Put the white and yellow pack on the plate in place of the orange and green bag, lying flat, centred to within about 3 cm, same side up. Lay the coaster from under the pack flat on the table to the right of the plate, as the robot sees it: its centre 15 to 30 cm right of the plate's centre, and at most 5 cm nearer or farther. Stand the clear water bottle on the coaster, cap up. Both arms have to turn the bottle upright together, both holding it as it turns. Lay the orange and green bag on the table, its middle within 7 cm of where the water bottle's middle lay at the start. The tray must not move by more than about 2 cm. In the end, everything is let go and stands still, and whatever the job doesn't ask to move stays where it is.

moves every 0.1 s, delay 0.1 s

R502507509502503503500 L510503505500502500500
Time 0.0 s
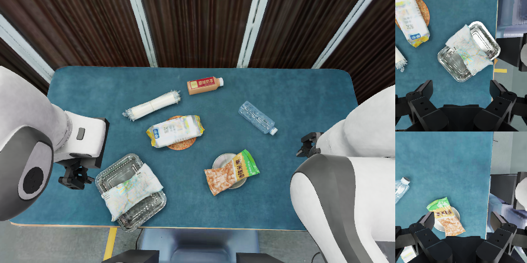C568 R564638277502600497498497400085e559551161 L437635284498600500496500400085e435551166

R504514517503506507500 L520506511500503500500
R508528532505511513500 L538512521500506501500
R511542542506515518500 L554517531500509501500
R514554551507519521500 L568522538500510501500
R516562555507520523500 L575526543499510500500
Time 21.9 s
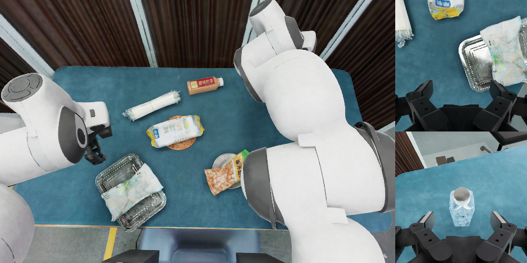C568 R596670363563574477466500406085e543583265 L424667305500600500532500405085e452545206

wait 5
R499496499501499501500e499494496
R497485499502498500500e497488492
R494469498504497498500e493478484
R490450496506494497500e490465473
R486433491508492496500e487452460
R483422482509490497500e488441447
R482419472509488498500e494433434
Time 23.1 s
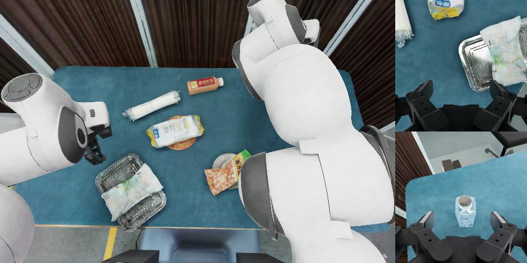C568 R593657365566573483470506405085e542577260 L424667305500600500532500405085e452545206

R482424462509487501500e503429423
R483436452509486504500e516429415
R483454445508484509500e531433410
R482478439506483513500e547440408
R477504435503481517500e565449411
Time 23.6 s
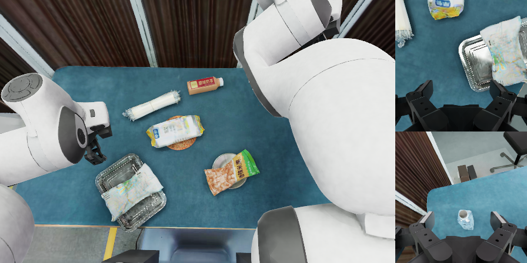C568 R588625354568573502484518403085e544556236 L424667305500600500532500405085e452545206

R468532433500478521500e581461418
R457555433498476524500e594475428
R443573431496473527500e603488440
R425591428492471529500e612502456
R434578443493476525500e592507472
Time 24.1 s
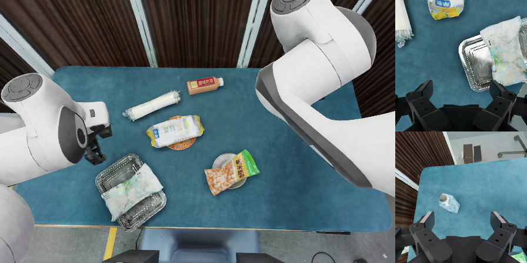C568 R581633337552584511501513401085e562546217 L424667305500600500532500405085e452545206

R423582441492476526500e593518485
R416580438492475526500e590527496
R432562452494481521500e572524500
R422565442493479522500e572531507
R417562436492479522500e569536514
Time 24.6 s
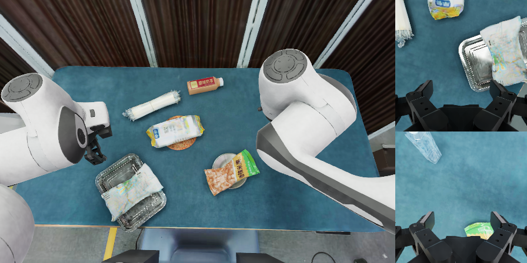C568 R559658317528595510525502403085e587549213 L424667305500600500532500405085e452545206

R412562428491478523500e566540519
R430547442493483518500e552534516
R436538445494485517500e546533517
R446529453495488515500e538530515
R455523461496490513500e531526513
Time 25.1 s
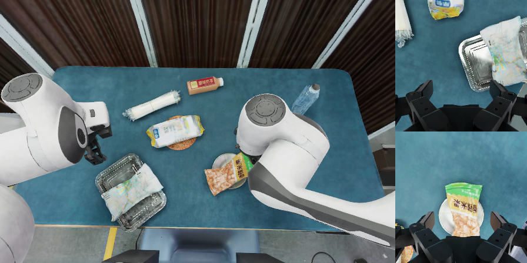C568 R538675298510599502545498411085e602558217 L424667305500600500532500405085e452545206

R466517471498493510500e523520510
R476511481500496507500
R482507487501498505500
R485506489501498504500
R486507490501499504500
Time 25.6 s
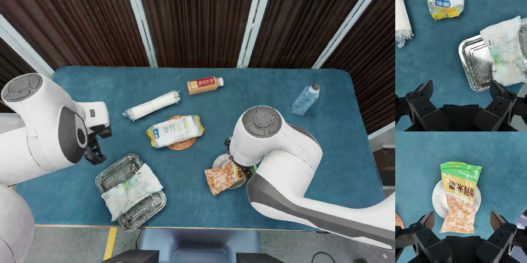C568 R532678292503600499550498413085e607562220 L424667305500600500532500405085e452545206

R486507490501499504500
R488506490501499503500
R491504492
R495502496
hold
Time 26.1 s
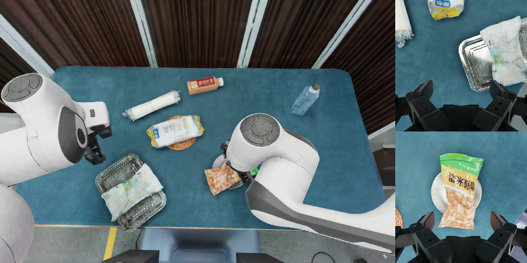C568 R528680289500600500551500414085e609563220 L424667305500600500532500405085e452545206

R501500502
R502500502
R502499502
R502499502
R501499502
R501499502
R501499502
R501499502
R501499502
R501499502
hold
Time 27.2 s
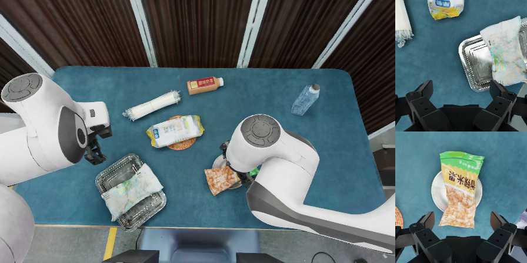C568 R528680289499600500551500414085e609564220 L424667305500600500532500405085e452545206

hold
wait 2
R500513500
R500526501
R499540502
R499548502500499500500
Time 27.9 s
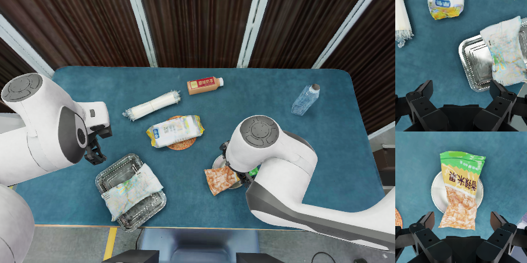C568 R528683289499600500551500414085e608564223 L424667305500600500532500405085e452545206

R499546502
R499540502
R499530502
R499523502
R499519502
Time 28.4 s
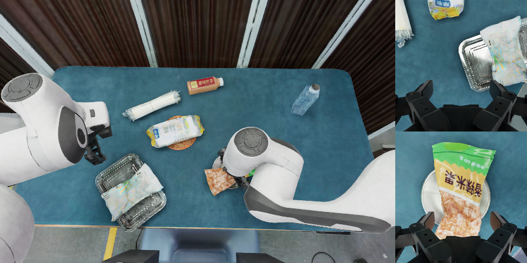C568 R528698289500600500552500415085e603565233 L424667305500600500532500405085e452545206

R500518502
R499518501
R499518499
R497518499
R496518498
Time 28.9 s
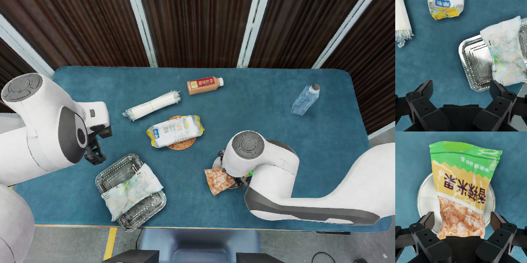C568 R529705290501600501552500415085e600567238 L424667305500600500532500405085e452545206

R496514498
R495510497
R494507497498501503500
R494505497498501503500
R494505497498501503500
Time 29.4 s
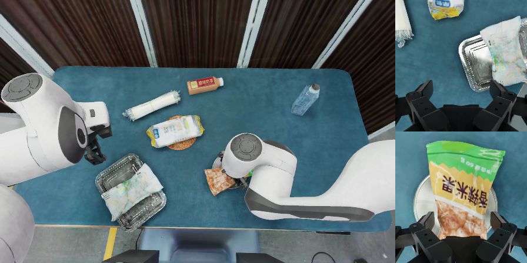C568 R529707291502600501552500415085e600568240 L424667305500600500532500405085e452545206

R494505496498501503500
R494505496498501503500
R495504497
R497502499
hold
hold
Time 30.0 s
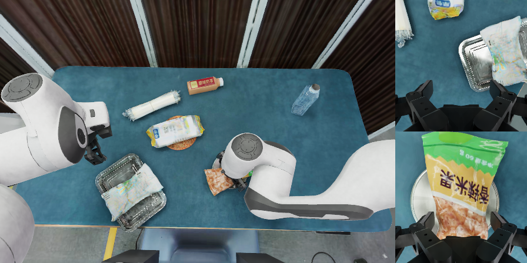C568 R528708289499600499551500414085e601570241 L424667305500600500532500405085e452545206

R502499501
R502499501
R502499500
R502499500
R502499500
R502499500
R502499500
R502499500
R502499500501499499460
R502499500501499499460
R502499500500500499460
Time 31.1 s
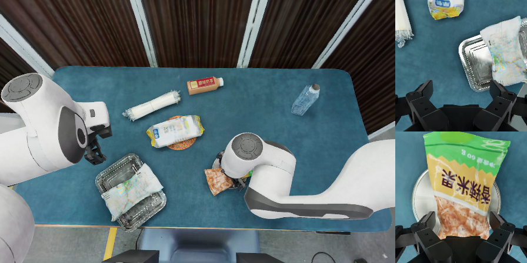C568 R527708290499600500552500414078e602570242 L424667305500600500532500405085e452545206

R502500499500500499460
R502501498500500499460
R501501498500500499460
R501501498500500499460
R501501498
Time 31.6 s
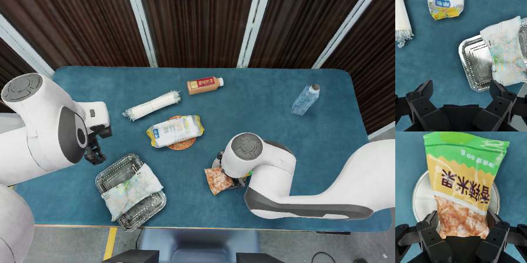C568 R528708290500600500552500414072e601570241 L424667305500600500532500405085e452545206

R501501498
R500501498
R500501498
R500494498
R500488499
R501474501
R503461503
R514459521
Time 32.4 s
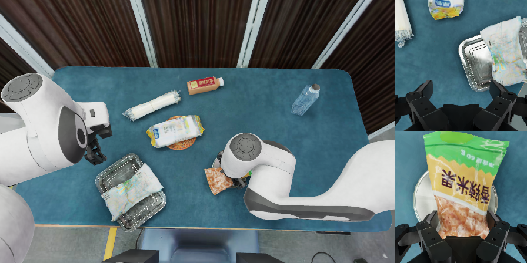C568 R527705290501600501551500414072e601568240 L424667305500600500532500405085e452545206

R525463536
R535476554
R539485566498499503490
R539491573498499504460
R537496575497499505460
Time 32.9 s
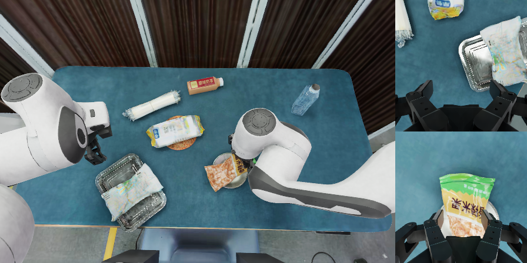C568 R539695305505600503551500414053e603565234 L424667305500600500532500405085e452545206

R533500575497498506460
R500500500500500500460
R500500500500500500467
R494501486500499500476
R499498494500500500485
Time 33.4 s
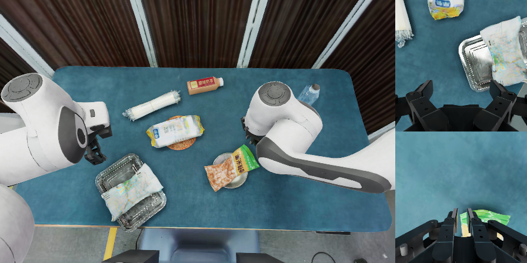C568 R547695318506600503551500414006e605569237 L424667305500600500532500405085e452545206

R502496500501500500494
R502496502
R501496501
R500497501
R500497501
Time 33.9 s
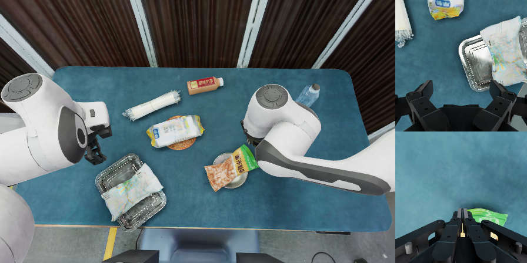C568 R548694318507600504551499414001e604569237 L424667305500600500532500405085e452545206

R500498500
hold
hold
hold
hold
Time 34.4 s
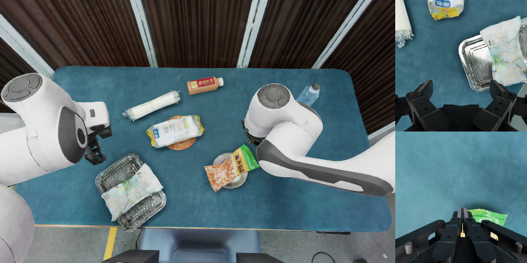C568 R548693319507600504550500414001e605569236 L424667305500600500532500405085e452545206

hold
hold
hold
R492498492499499502540
R484496483499499502540
R471491466498498503540
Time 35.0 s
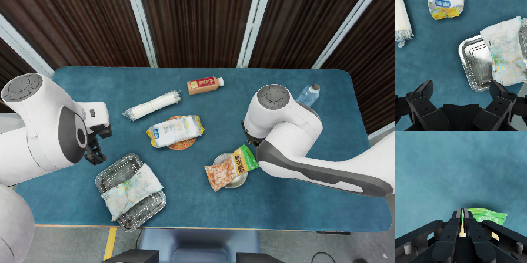C568 R547693317506600504551500414012e605568235 L424667305500600500532500405085e452545206

R462488452498497504540
R458487445497497504540
R460487442497497504540
R469490452497498502540
R478492462498499501538
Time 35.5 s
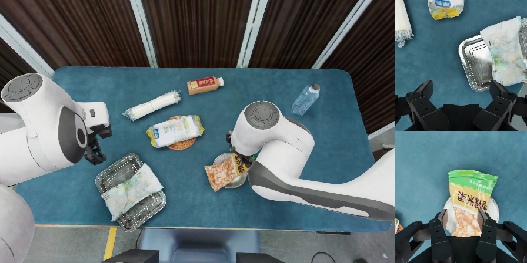C568 R532689301501600502556501417051e606566231 L424667305500600500532500405085e452545206

R489495477498501501530
R496497489499501500521
R501499496499502500513
hold
hold
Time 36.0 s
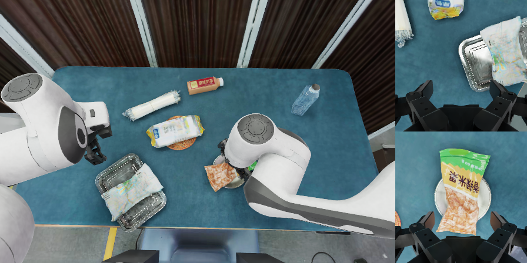C568 R528687294500600501557501418085e605564227 L424667305500600500532500405085e452545206

hold
hold
hold
hold
hold
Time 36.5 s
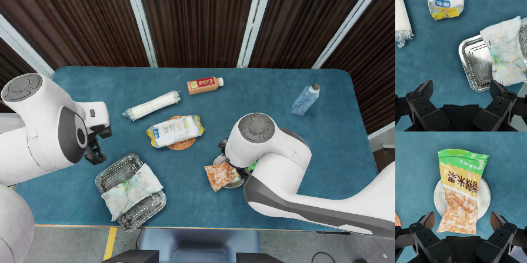C568 R529687294500600500556501417085e605563227 L424667305500600500532500405085e452545206

hold
hold
hold
hold
R500510501501497501500
R502521502502494502500
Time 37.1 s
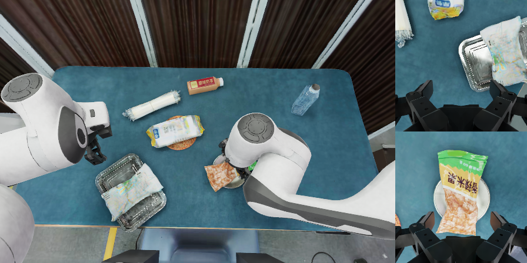C568 R529687294500600501556500417085e604562227 L424667305500600500532500405085e452545206

R504533503503492502500
R505540503503491502500
R503537503502493501500
R501531503501496501500
R498524504
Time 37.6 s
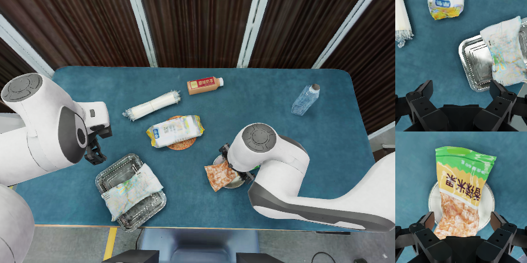C568 R530699293497600502561504421085e603565232 L424667305500600500532500405085e452545206

R497519506
R496517507
R496517507
R496518507
R495519507
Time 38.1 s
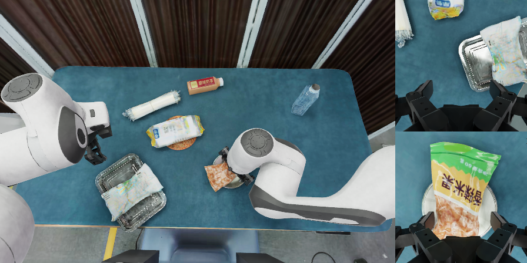C568 R531704293498600503563504422085e602567237 L424667305500600500532500405085e452545206

R495520506
R495521506
R495518504
R496515503
R496512502
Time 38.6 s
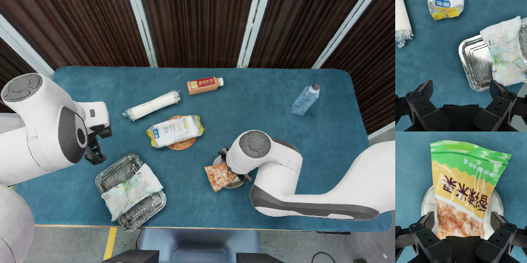C568 R530707294497600504562505422085e602569240 L424667305500600500532500405085e452545206

R496509503
R497508503
R497508504
R497508503
R497506502
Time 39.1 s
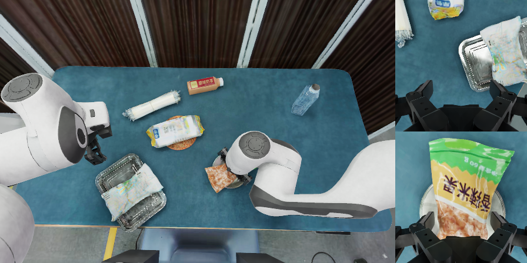C568 R530708295497600504562505422085e602570241 L424667305500600500532500405085e452545206

R499503501
hold
hold
R502499500
R502498500
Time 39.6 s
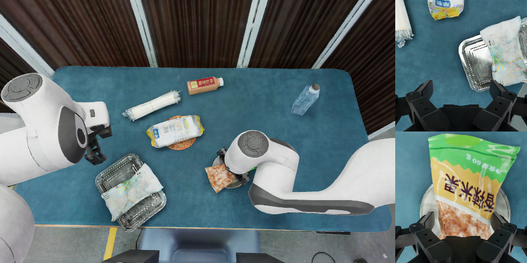C568 R529710295496600503562505421085e604573243 L424667305500600500532500405085e452545206

R501498500
R501498500
R501498500
R501498500
R501498500
R501499500
R502499500
R502499500
R502499500
R502499499500500499460
R502499499500500499460
R501499499500500499460
R501500498500500500460
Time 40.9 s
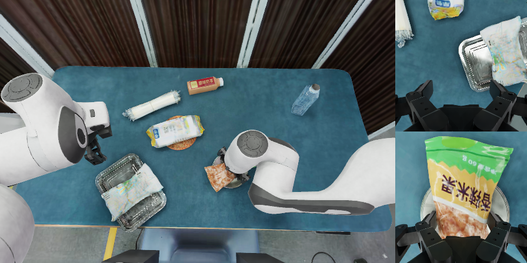C568 R529709296497600504562505422073e603572242 L424667305500600500532500405085e452545206

R500501497500500500460
R500501497500500500460
R500501497
R500501498
R500501498
hold
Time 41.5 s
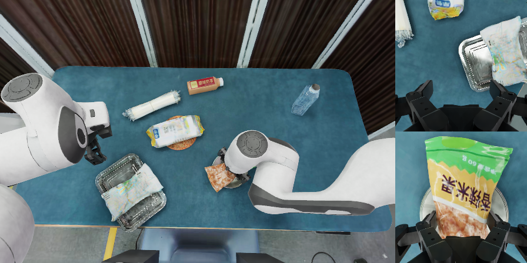C568 R530709295498600504562504422073e603572242 L424667305500600500532500405085e452545206

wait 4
R499495500
R499489500
R499481500
R500474500
R504463505
R508456509
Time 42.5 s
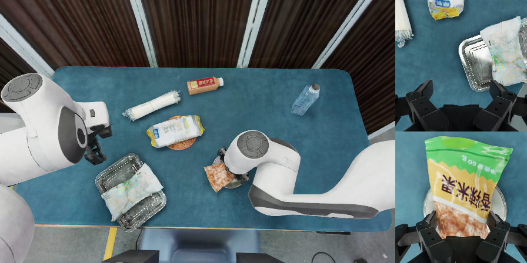C568 R529705295497600505561506421073e603570240 L424667305500600500532500405085e452545206

R522463529
R533474547
R543486563
R545492574498499502490
R544495579497499503490
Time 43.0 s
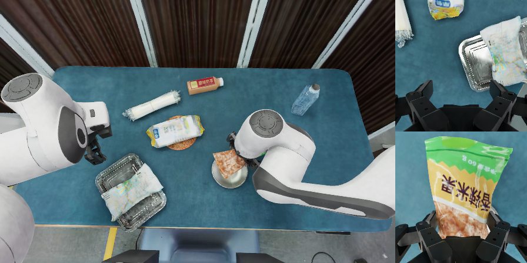C568 R541695310501600507561505421073e605567234 L424667305500600500532500405085e452545206

R540499580496498505490
R535503578496498505490
R532506577496498506490
R523517564496498506490
R516527552495498506490
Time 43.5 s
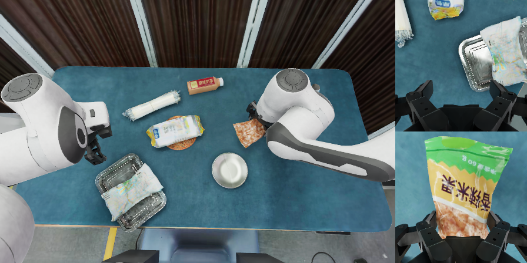C568 R559693337502600508561505421073e609576241 L424667305500600500532500405085e452545206

R505537532495498506490
R498544519495498506490
R495541511496498505490
R494536508497498504490
R495530508498498504490
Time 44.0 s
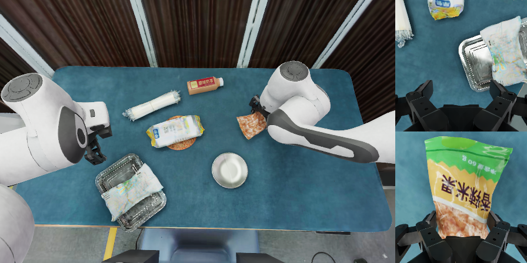C568 R561704343500600504561503421073e610585248 L424667305500600500532500405085e452545206

R495526509499498504490
R495519509500499504490
R495514509500499504490
R495510509500499503490
R496507509500499503490
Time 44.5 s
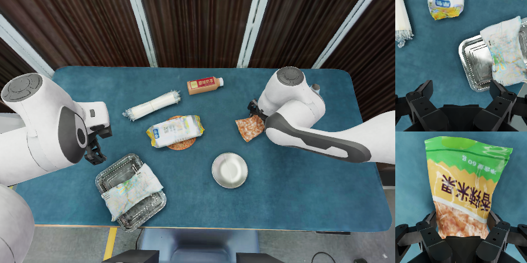C568 R561710343500600503562503421073e611589250 L424667305500600500532500405085e452545206

R496507509500499503490
R496507508500499503490
R496507507500499503490
R497506504
R498504503
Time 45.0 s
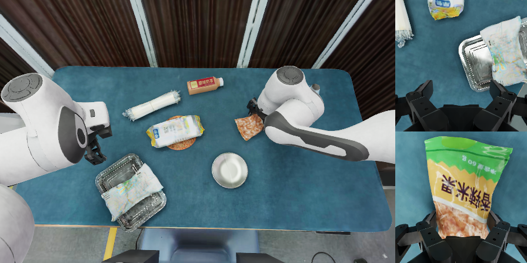C568 R560711345498600504562504422073e611591251 L424667305500600500532500405085e452545206

R499502501
hold
R500498500
R500498499
R500498499
R500498499
R501498499
R500498499
R500498499
R500498499
R500498499500500499514 L500500500500500500460
